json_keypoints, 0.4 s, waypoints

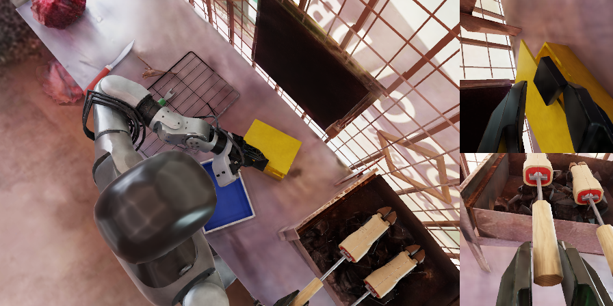R 121 -245 190, 95 0 -31, 2 -100 6, 18. L 252 23 96, 47 -67 -57, -59 25 -77, 29. Camera 89 -77 867, 16 20 -97, 78 -63 0
{"right": {"points": [6.5, -245.5, 227.2, 120.1, -226.4, 188.6, 121.0, -264.2, 191.1]}, "left": {"points": [195.3, 103.6, 165.1, 238.1, 29.5, 77.6, 266.5, 17.5, 115.2]}}

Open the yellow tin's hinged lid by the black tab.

{"right": {"points": [9.2, -264.5, 255.1, 116.7, -216.6, 229.5, 123.4, -235.4, 230.3]}, "left": {"points": [216.4, 113.1, 198.4, 262.5, 30.6, 120.8, 297.1, 33.2, 153.1]}}
